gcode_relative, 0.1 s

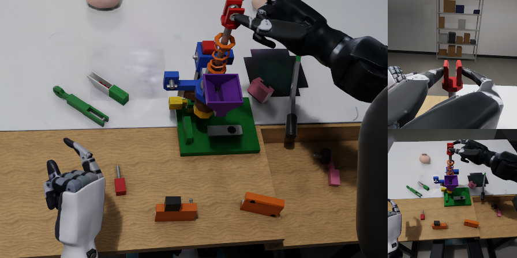R 507 23 390, -2 100 5, 100 2 5, 23, tips -3 95 168, -4 138 184, -16 93 120, -33 96 122, -55 97 120. L 348 289 230, 80 60 4, 38 -56 73, 38, tips 0 108 159, -1 168 168, 8 104 106, 27 105 107, 46 109 110. Camera 3 195 849, 53 -16 -83, -9 -99 13

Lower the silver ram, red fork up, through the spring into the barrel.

T1 G91 G1 X0.2 Y0.0 Z0.3 A0.0 B0.0 C0.0 S0.0
T2 G91 G1 X0.0 Y0.0 Z0.0 A0.0 B0.0 C0.0 S42.5
